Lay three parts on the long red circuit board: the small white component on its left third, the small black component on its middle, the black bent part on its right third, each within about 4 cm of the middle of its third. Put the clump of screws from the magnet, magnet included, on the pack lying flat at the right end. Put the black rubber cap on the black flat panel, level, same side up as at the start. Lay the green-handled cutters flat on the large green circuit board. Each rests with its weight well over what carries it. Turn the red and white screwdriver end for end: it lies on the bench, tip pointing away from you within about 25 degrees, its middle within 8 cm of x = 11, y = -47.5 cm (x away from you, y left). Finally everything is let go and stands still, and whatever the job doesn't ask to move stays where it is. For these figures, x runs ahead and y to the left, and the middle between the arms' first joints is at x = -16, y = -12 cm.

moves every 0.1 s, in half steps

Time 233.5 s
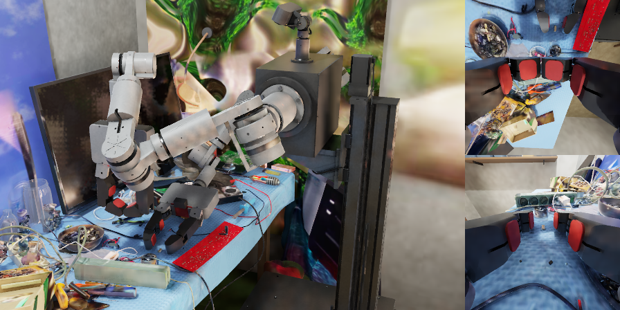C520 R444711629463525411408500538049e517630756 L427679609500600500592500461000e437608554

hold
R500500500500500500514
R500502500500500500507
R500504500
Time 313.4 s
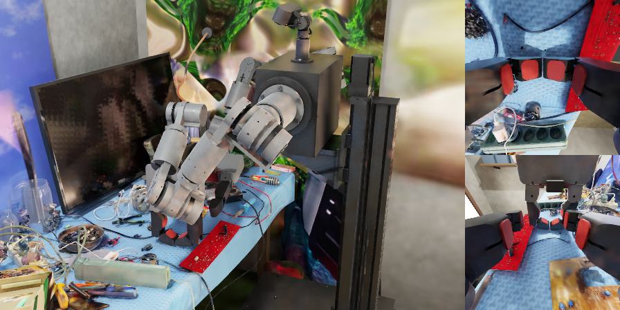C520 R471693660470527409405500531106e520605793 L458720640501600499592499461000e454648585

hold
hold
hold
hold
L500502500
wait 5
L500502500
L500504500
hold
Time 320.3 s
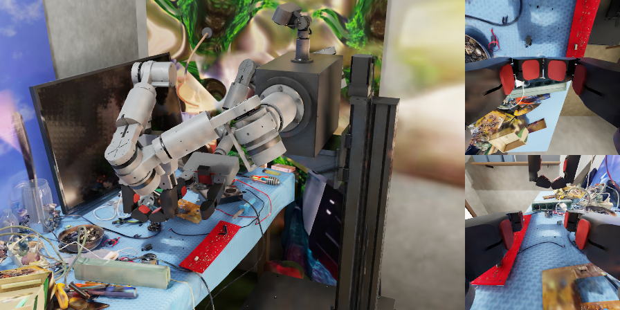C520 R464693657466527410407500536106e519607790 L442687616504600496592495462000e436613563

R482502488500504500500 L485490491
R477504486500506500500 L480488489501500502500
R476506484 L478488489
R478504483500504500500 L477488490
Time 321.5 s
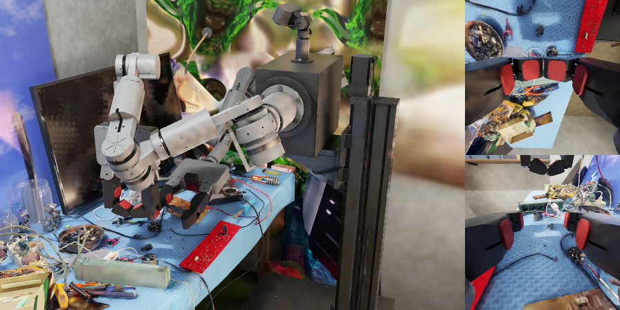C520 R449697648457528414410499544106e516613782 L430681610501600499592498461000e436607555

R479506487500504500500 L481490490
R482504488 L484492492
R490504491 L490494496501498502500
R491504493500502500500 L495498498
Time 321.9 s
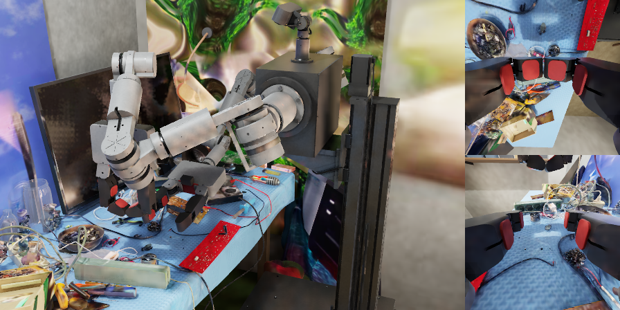C520 R446697646456528415411499546106e516614779 L427679609501600499592499461000e436606554

R488504492
R488504492500504500500
R490504491
R491506493e495502483
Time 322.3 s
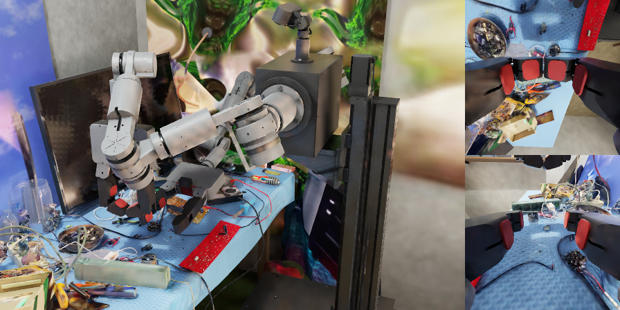C520 R444699644454528416412499548106e516616777 L427679609500600499592499461000e436606554

R491504493
R493504494500502500500
R493500494
R491502495
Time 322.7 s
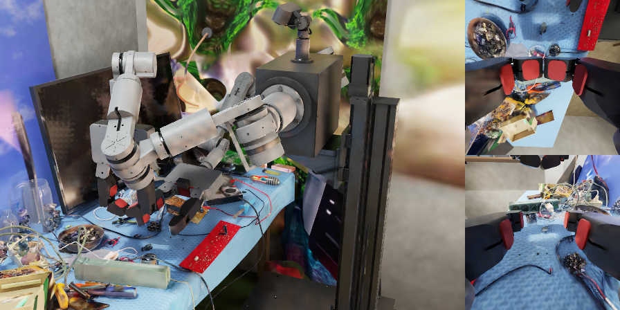C520 R442699643453527416413499549106e515617775 L427679609500600499592499461000e436606554

R494504496
R494502496500502500500
R496502495
R495502498
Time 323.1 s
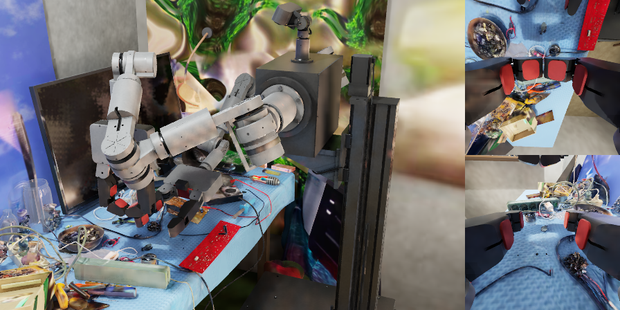C520 R441700642452528417413499549106e515617774 L427679609500600499592499461000e436606554

R497502497
R495502498
R497502497
R498502496500502500500
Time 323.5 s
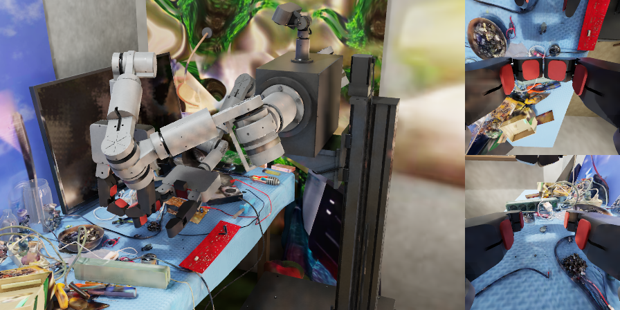C520 R440700642452528417413499550106e515617773 L427679609500600499592499461000e436606554

R497502497
R497502497
R498500496
R497500497
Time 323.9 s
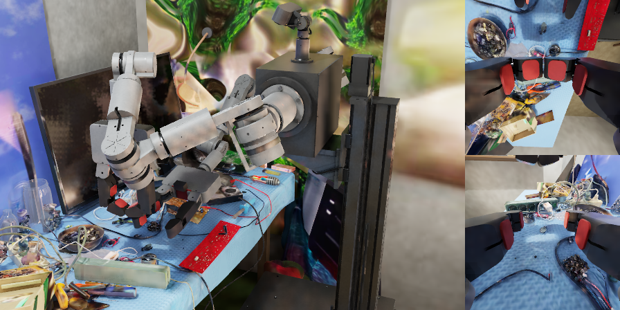C520 R439700641451528417414499550106e515618773 L427679609500600499592499461000e436606554

R497502497
R497502497500502500500
hold
hold
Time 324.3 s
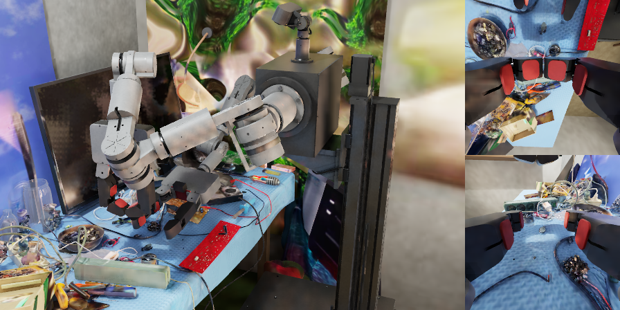C520 R438701641451528418414499551106e515619772 L427679609500600499592499461000e436606554

hold
hold
R498508494500500500474
R496516491500500500474
R495518489499500498514
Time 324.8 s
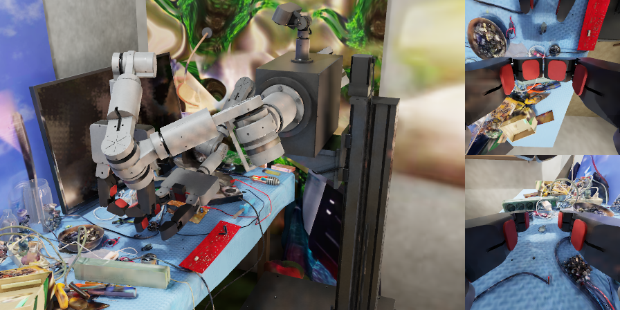C520 R438702640450528418414499551083e515620771 L427679609500600499592499461000e436606554

R495516489499500498509
R498514490
R500508494498500501517
R500510496
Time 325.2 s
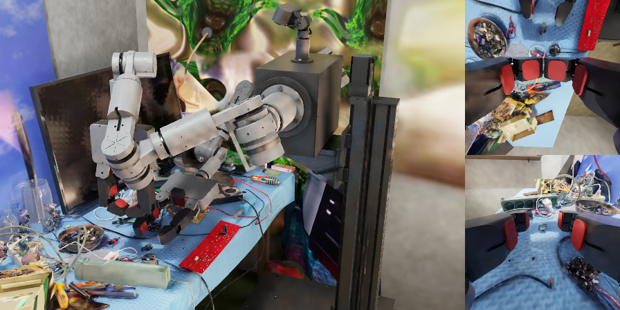C520 R437706638450528418414500552074e515623767 L427679609500600499592499461000e436606554

R500512496
R500512494500500500519
R498510494
R500510496500498500512
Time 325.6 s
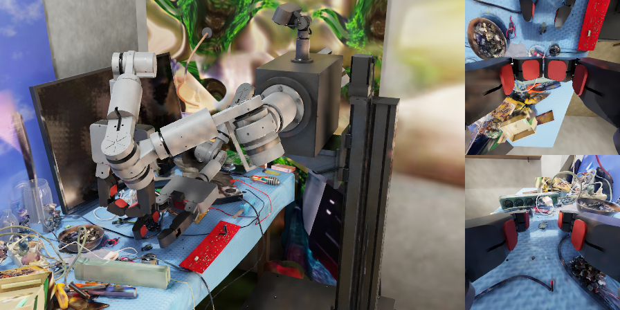C520 R437708637450527418414499551085e516625765 L427679609500600499592499461000e436606554

R499506498500498500505
R499504498
R501506497500500500515
R502508499500500500506e504512505
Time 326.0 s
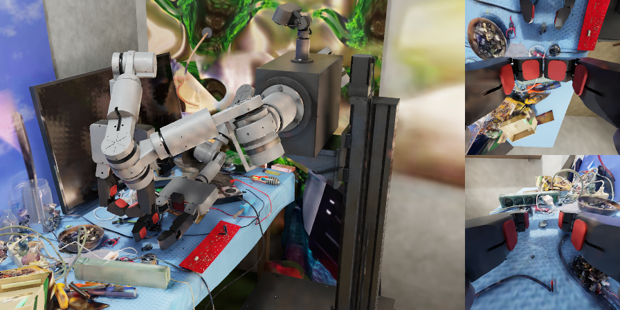C520 R436709637451527417414500551085e516626764 L427679609500600499592499461000e436606554

R500506500e504512505
R500506500500500500515
R499506498
R501506497500500500505
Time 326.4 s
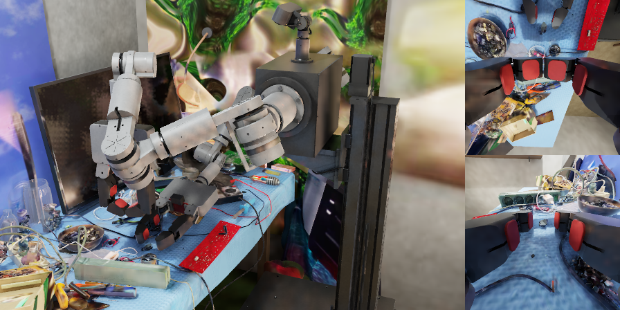C520 R436710637451527417414499551075e517628764 L427679609500600499592499461000e436606554

R500504500500500500520
R500504500
R500506500500500500511
R502504499500500500508
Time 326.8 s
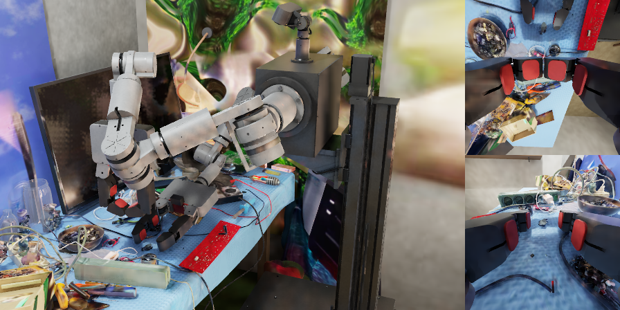C520 R436711637451527417414500551073e517628764 L427679609500600499592499461000e436606554

R500504500
R500506500500500500518
R502506499
R502506499502500499510
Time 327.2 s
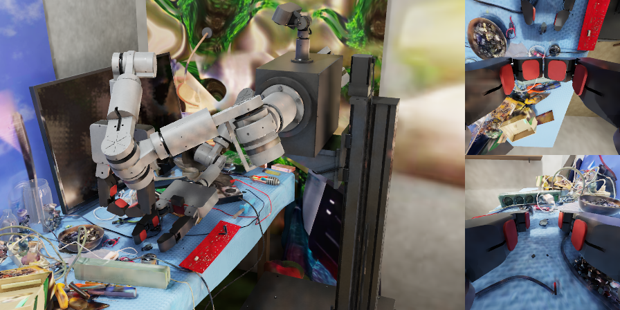C520 R437711636451526417414500551082e517629763 L427679609500600499592499461000e436606554

R500504500
R499504503500500500509
Re502508506
hold
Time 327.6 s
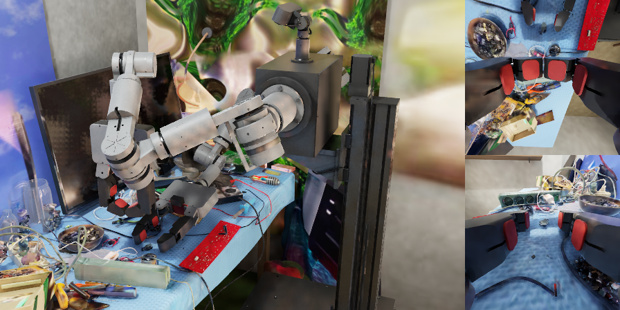C520 R436711636451526417414500551082e517630763 L427679609500600499592499461000e436606554

R500502500502500499505
hold
hold
hold
